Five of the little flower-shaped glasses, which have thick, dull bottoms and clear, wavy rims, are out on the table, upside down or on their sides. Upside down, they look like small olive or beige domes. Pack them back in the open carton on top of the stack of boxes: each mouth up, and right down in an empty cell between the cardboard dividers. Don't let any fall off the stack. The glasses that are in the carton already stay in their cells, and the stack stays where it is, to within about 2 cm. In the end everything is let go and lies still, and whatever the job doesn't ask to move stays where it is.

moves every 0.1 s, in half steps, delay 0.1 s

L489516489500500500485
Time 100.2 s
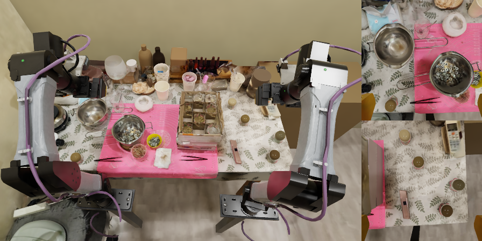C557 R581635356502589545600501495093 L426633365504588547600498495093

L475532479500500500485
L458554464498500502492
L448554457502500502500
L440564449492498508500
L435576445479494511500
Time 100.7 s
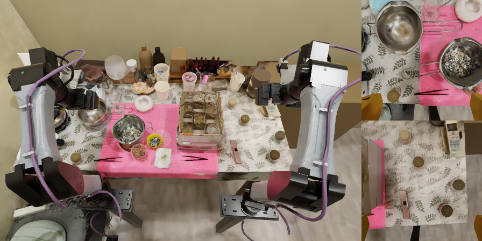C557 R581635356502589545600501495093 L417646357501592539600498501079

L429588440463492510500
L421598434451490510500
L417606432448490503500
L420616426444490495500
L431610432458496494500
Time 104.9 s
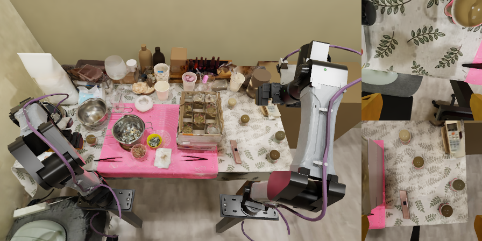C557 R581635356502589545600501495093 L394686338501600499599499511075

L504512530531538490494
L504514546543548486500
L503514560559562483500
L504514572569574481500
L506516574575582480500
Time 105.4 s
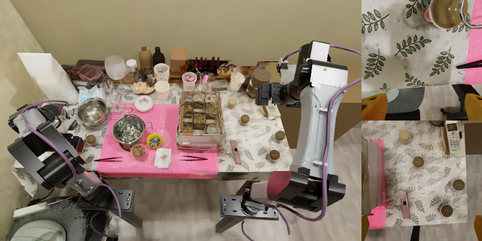C557 R581635356502589545600501495093 L396690340514598513598488484069

L510516575579586480500
L513510567579580482500
L513504559575574484500
L511498551567562487500
L510494545561552491500
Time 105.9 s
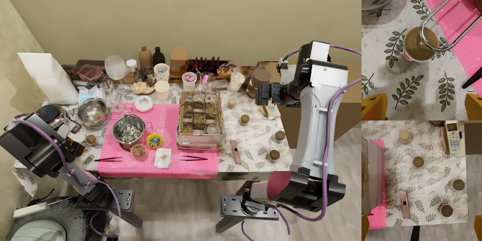C557 R581635356502589545600501495093 L399696347541585533578485440069

L502484538550538495500
L496478534540526498500
L493476528530516500500
L495476524522508499500
L495478520518504497500
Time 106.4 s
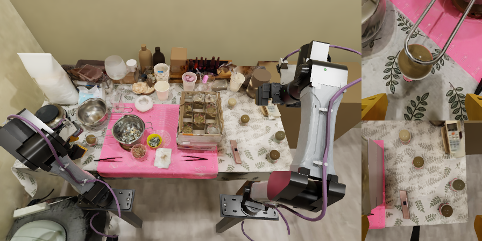C557 R581635356502589545600501495093 L400697349549578538566495425069

L495478518514500497500
L493478518512498495500
L493480518512498495500
L493480516512498495500
L493480516512498495500
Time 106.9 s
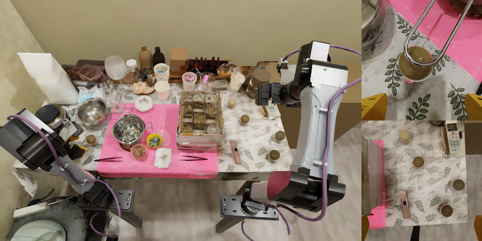C557 R581635356502589545600501495093 L400697350549578539565497424069

L493478516510498495500
L495480516510498495500
L495480516510498495500
L495480516510498495500
L495480516510498495500
L495480516510498495500
L507496528510498495500
L514510537510498495500
L518522541508498496500
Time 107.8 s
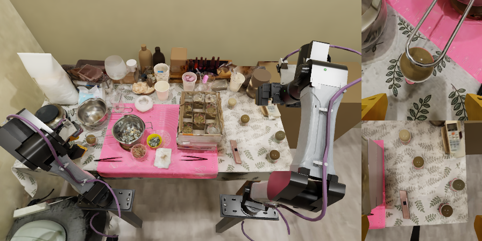C557 R581635356502589545600501495093 L401697351550577540565497424069

L516520535508496498500
L514522531506494498500
L511520529506494498500
L513518529508494498500
L513518527506494496500
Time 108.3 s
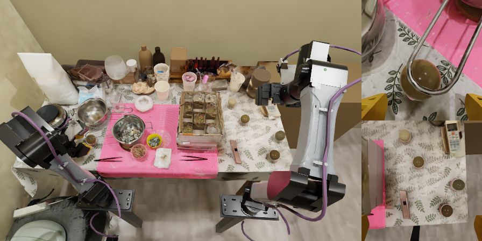C557 R581635356502589545600501495093 L404702354550577540564498423069

L511516523506494496500
L509514524506496496500
L511514523506496496500
L513514523506496496500
L511510519506496496500
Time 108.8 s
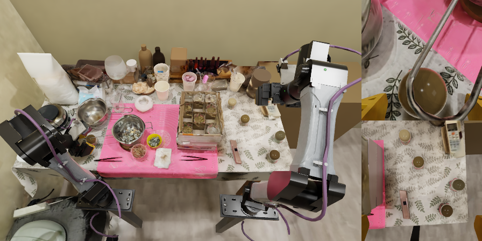C557 R581635356502589545600501495093 L405704356550577540565498424069

L507506516506496496500
L503502514506496496500
L503500514506496496500
L505500512506496496500
L505500512506496496500
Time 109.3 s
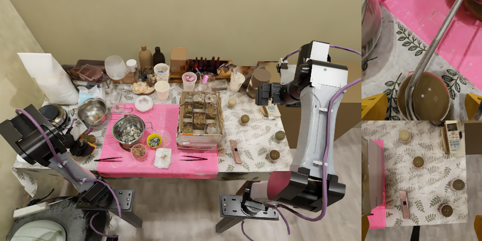C557 R581635356502589545600501495093 L405705357550577540565498424069

L505500512506496496500
L505500512506498496500
L505500512506498496500
L505500512506498496500
L505500512506498496500
L505498512506498496500
L505498512506498496500
L505500510506498496500
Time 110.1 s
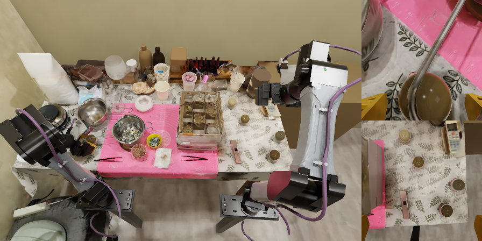C557 R581635356502589545600501495093 L405705357550576541565498424069

L506500508
L506500506
L506500506
L504500506
L504500506
L504500506
L504500506
L504500506
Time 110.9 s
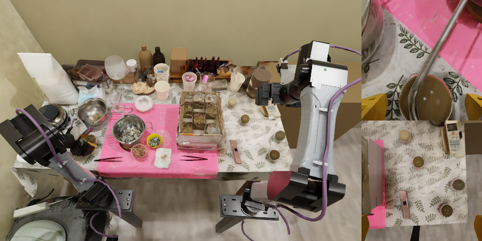C557 R581635356502589545600501495093 L406705357550576542565499424069

L504500506
L502500504
L502500504
hold
hold
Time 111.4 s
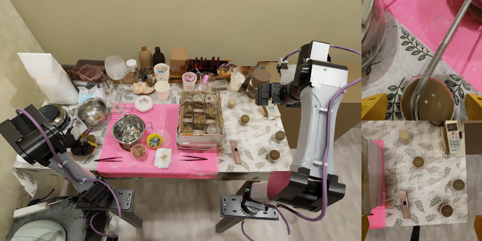C557 R581635356502589545600501495093 L406705358550575544566499425069

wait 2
R500500500500500500477 L502500500498500500460
R500500500500500500477 L500500500498500500460
R500500500500500500488 L500500500500500500460
L498500500500500500460
L498500500500500500460
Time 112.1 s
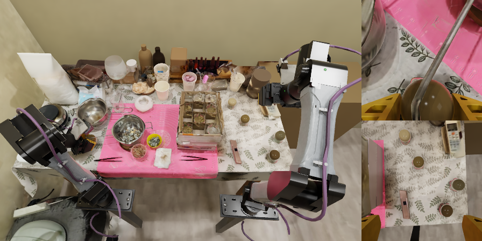C557 R581635356502589545600501495071 L406705358551575543566499425042

L498500500500500502460
R478496503 L493492486
R456492506 L487484471
R423486510511508511500 L481468449
R407480511523520521500 L478452427
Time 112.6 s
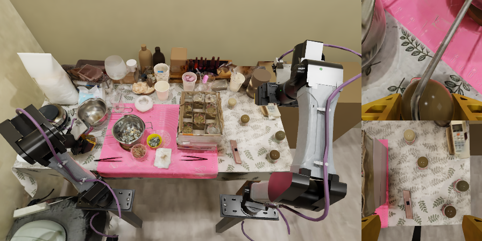C557 R575635357499589545600502499071 L405705356551574544567498426042

R397474513542534546500 L476420415502502504490
R395464517557544567500 L478392411503504510490
R397456527562546587500 L497354436509504516490
R394444539563540603500 L520330461513504521490
R392440547554526615500 L558324495521502517490
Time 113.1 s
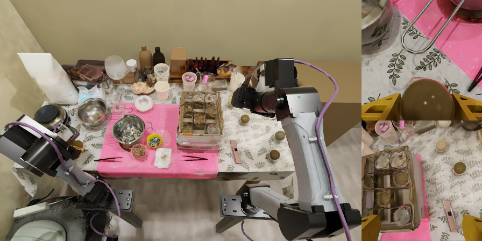C557 R555636356482573566592537484071 L400688345543575551571507430042

R390434547546512622500 L583330518526496509490
R388426542538498626500 L608344541534494496490
R384420534532486628500 L615352556543490486490
R381412526524472627500 L617358564549488472490
R379408518518460627500 L617364572556490463490
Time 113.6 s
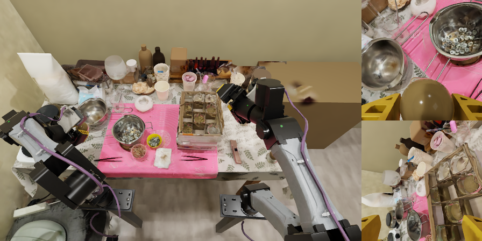C557 R536637363448539576545588485071 L419660352540564565569526432042

R375402512510448621500 L618378574559496449490
R369406507504438616500 L618380578561502439490
R372408502501438598500 L618372580562510431490
R378414492502442582500 L620358582564516425490
R401420487511458559500 L634348581564526419490
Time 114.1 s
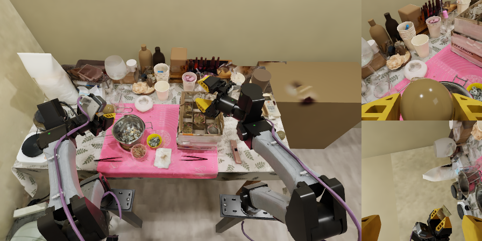C557 R513634369417502556488597479071 L444650363560531573573515434042

R420436488516474539500 L658338576567534411490
R452450490517488525500 L677338571565542405490
R472462497515494517500 L693338566561548399490
R490464501515500511500 L698342550559548401490
R498468504514502509500 L701342532559548401490
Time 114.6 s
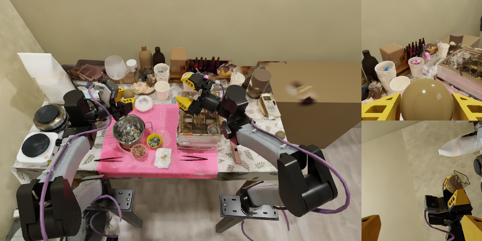C557 R502631368412490546478595479071 L464644375578505563563500422042

R498470502512502509500 L685346515557540411490
R498472502510502506500 L666354502552530422490
R498476502508502506500 L625358492549518434490
R498476502508502506500 L569352491551500446490
R498476502508502506500 L496352500548484458490
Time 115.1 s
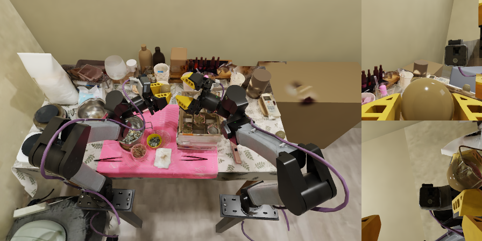C557 R502630368412488546477595480071 L497641376589481541539489409042

R498476502508502506500 L467370510542476466490
R498476502508502506500 L471396511533480474490
R498476502508502506500 L474412509527482479490
R498478502508502504500 L475418511527484481490
R498484502506502504500 L475420511525484481490
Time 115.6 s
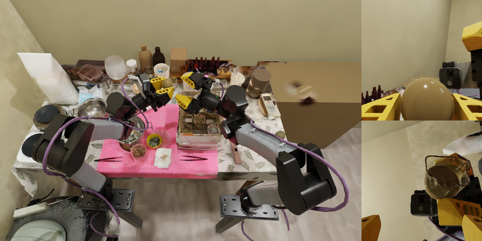C557 R502629368412486546475595482071 L496635376586472542542493410042

R500486502 L478420509525484481490
R500488502 L478422509525484483490
R500490502 L478422509525484483490
R500492502 L476422509525484483490
R500492502 L478422509525484483490
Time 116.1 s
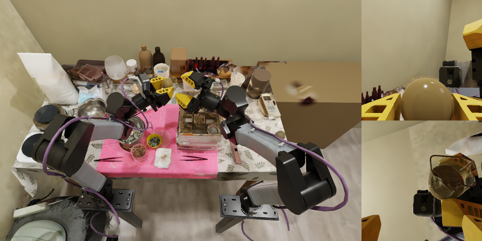C557 R502628368413485546474595483071 L495635376586471542542492410042

R500492502 L478422509525484483490
R500492500 L478422509525484483490
R500492502 L478422509525484483490
R500492500 L478422509525484483490
R500492500 L480428507523486485490
R500492502 L482446501519488487490
R500492502 L484464497512492491490
R500492500 L488474497510494495490
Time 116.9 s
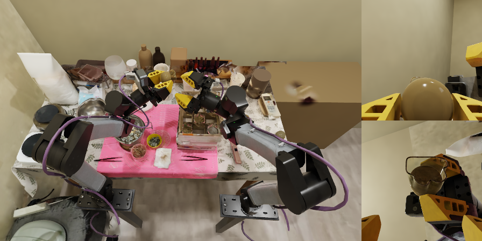C557 R502628368413485546474595483071 L494628378582463544546497411042

R500492502 L490480498508496496490
R500492500 L490482498506496496490
R500492500 L492482498506496496490
R500492500 L492484498506496496490
R500492500 L492484498506496496490
R500492502 L492484498506496498490
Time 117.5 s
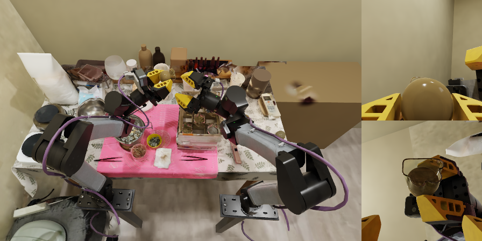C557 R502628368413485546474595483071 L494627378581462544547498412042

R500492500 L492486498
R500492500 L492486498
R500494500 L492486498
R500492500 L492486498
R500494500 L492486498
R500492500 L492486498
R500494500 L492486498
R500494500 L494488500
R500494500 L496494502
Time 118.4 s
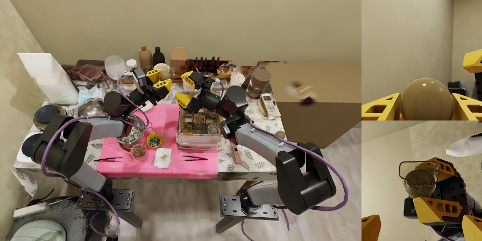C557 R502628368413485546474595483071 L493625377581461544547499412042

R500494500
R500494500
R500492500
R500494500
R500494500
R500494500
R485492519
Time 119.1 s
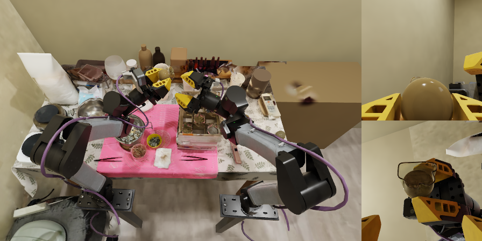C557 R502628368413485546474595483071 L493625378581460544548499412042

R474488533
R470488541
R481492527
R485494523
R485494521
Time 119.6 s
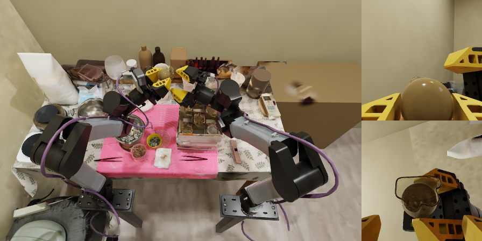C557 R497627373413485546474595483071 L493625378580460544548500412042

R485494523
R487496519
R489498517
R487496517
R487496517
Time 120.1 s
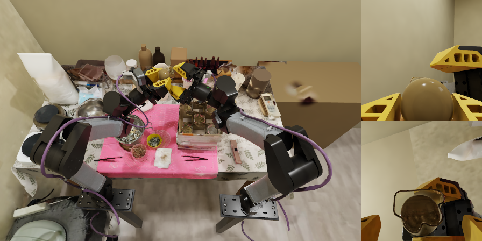C557 R495627377413485546474595482071 L493625378580460544548500412042

R487496515
R491498512
R496498508
R498500504
R498498504
